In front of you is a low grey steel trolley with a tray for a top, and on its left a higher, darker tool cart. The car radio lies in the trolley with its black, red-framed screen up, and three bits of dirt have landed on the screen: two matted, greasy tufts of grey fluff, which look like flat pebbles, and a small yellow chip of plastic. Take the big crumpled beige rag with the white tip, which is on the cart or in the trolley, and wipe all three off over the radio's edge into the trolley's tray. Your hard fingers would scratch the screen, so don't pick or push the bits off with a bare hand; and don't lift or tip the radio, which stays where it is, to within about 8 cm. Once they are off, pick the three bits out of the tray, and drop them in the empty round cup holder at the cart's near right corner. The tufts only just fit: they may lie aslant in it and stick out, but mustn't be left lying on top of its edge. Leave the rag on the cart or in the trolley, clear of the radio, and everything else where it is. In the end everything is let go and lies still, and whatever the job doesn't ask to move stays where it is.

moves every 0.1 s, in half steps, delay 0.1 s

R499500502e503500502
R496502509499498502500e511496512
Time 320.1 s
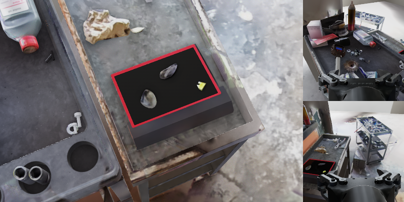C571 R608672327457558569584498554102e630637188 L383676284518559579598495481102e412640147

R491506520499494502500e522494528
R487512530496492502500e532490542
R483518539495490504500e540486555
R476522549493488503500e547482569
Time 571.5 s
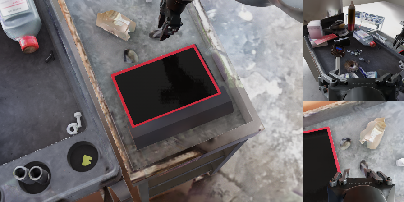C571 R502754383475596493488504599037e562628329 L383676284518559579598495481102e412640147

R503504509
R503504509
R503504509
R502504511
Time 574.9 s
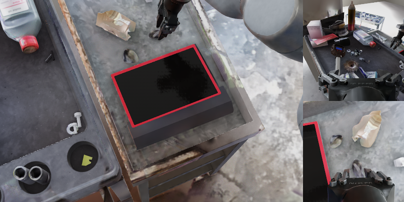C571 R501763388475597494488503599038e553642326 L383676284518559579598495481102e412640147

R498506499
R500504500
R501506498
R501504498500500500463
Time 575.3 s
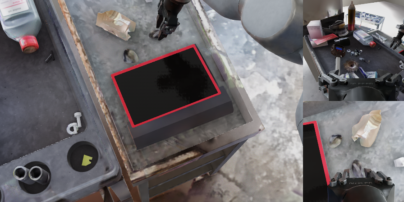C571 R501764388474596493488503599038e552643326 L383676284518559579598495481102e412640147

R501504498500500500463
R499504497498500499473
R499504497498500499474
R499504497500500500474
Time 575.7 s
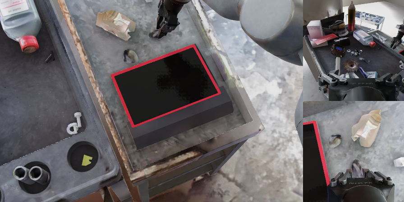C571 R501764388475597493488504599028e552644326 L383676284518559579598495481102e412640147

R499504497
R499504497
R499504497
R499504497
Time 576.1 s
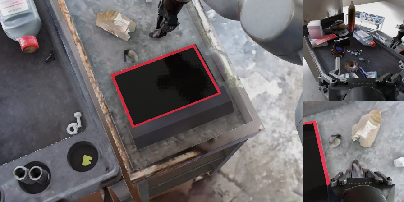C571 R501764388475597494488503599027e552643326 L383676284518559579598495481102e412640147

R499504497
R499504497
R499504497
R499504497
R499504497
R499504497
R499504497
R499504497
R499504497
R499502497498500499514
R499502497498500499511
R504490498500500500513
R507480500501500498506
R510468502
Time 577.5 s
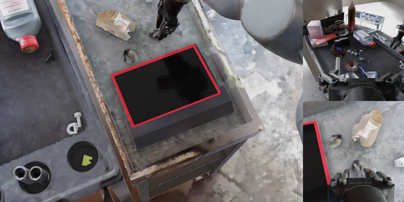C571 R502763387475597493488504599038e553642326 L383676284518559579598495481102e412640147

R507464507
R510466507
R509466504
R505478503
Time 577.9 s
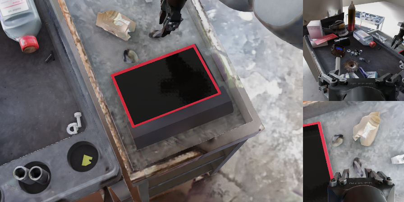C571 R504757388476597493488504599040e556636328 L383676284518559579598495481102e412640147

R499488504
R499496502
R499496502
R498496503
R498496503
R498496503
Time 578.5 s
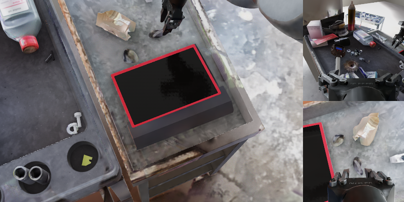C571 R504756388476597493488504599040e557635328 L383676284518559579598495481102e412640147

hold
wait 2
R496504499
R491510499
R488514496
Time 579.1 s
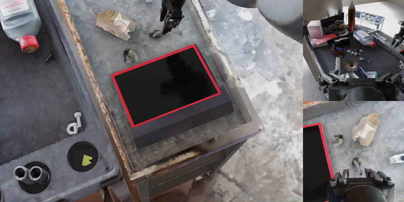C571 R503756388476597494488504599040e556635328 L383676284518559579598495481102e412640147

R492510497
R496508499
R496510499
R495514497
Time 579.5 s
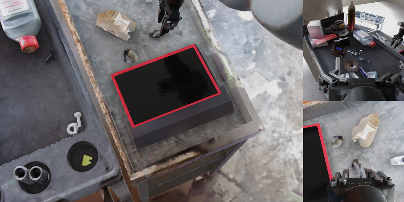C571 R502758388476597494488504599040e555637327 L383676284518559579598495481102e412640147

R495512497
R497508498
R498508499
R498510499
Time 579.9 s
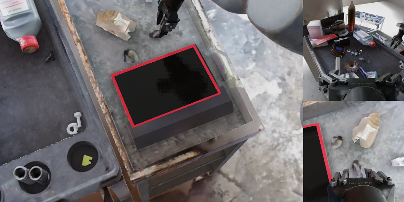C571 R501760388476597493488504599040e553639327 L383676284518559579598495481102e412640147

R501512498
R501510498
R501510498
R500512500
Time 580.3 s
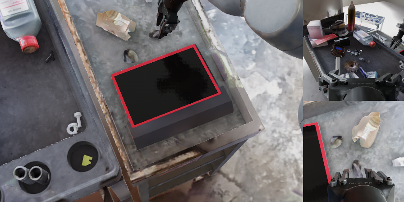C571 R501761388475597493488504599040e553641326 L383676284518559579598495481102e412640147

R501510498
R501508498
R503506499
R503508499
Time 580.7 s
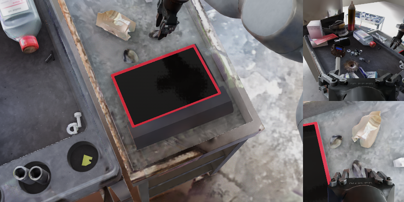C571 R501762388475597493488504599040e552642326 L383676284518559579598495481102e412640147

R503508499
R501508498
R501506498
R503504499500500500460
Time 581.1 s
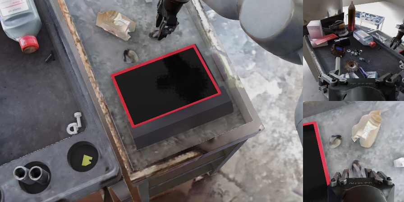C571 R501763388475597493488504599040e552643326 L383676284518559579598495481102e412640147

R503504499500500500460
R503504499500500500472
R503502499500500500473
R503502499500500500474
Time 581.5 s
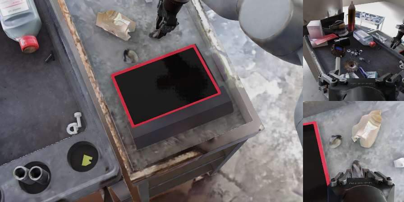C571 R501764388475597493488504599027e551643326 L383676284518559579598495481102e412640147

R503502499500500500474
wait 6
R501496506
R496492512
R494482515
R493474514502500501477
R494474508500500500491
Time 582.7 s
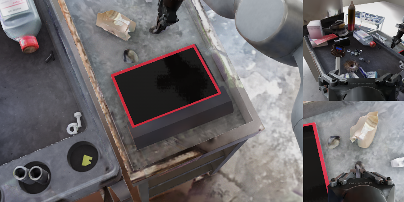C571 R501762390475597493488504599005e550644325 L383676284518559579598495481102e412640147

R494468505
R500500500
R500500500
hold
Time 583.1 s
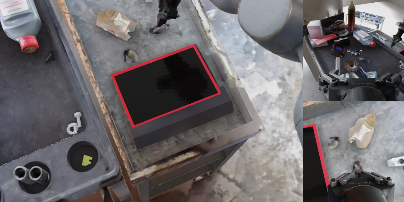C571 R501759390475597493488504599000e551642326 L383676284518559579598495481102e412640147

R493490503
R496494502
R496496502
R494496501
R494496501
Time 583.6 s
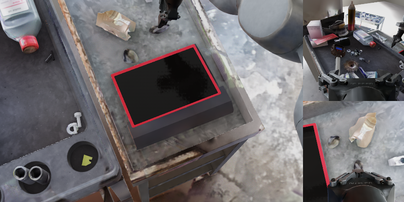C571 R502759390475597493488504599000e551642326 L383676284518559579598495481102e412640147

R496496499
R496496499
hold
hold
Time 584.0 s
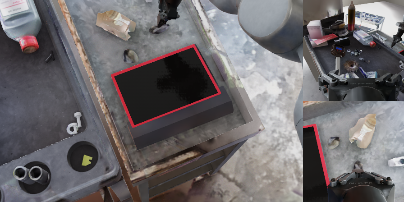C571 R501759390475597493488504599000e551642326 L383676284518559579598495481102e412640147

hold
R500500500500500500540
R500500500500500500540
R500500500500500500537
R500500500500500500517
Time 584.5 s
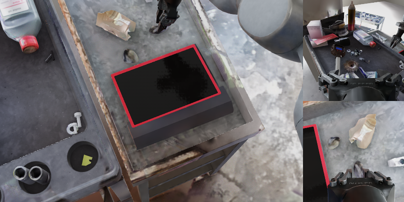C571 R501759390475597493488504599033e551642326 L383676284518559579598495481102e412640147

R500500500500500500506
hold
hold
hold
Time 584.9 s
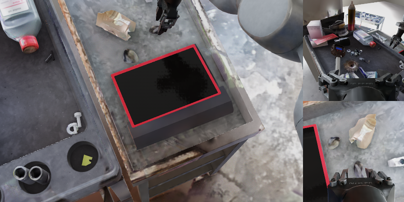C571 R501759390475597493488504599044e552641326 L383676284518559579598495481102e412640147

hold
R499506504507506500500
R500512510513512502500
R502514497506508502500
R501516491
R498512496
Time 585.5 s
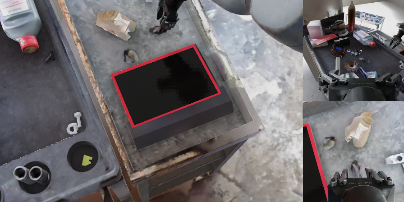C571 R501761392474597500494498600044e555639327 L383676284518559579598495481102e412640147

R500510500
R499506502
R500506500
R500504500500498500477
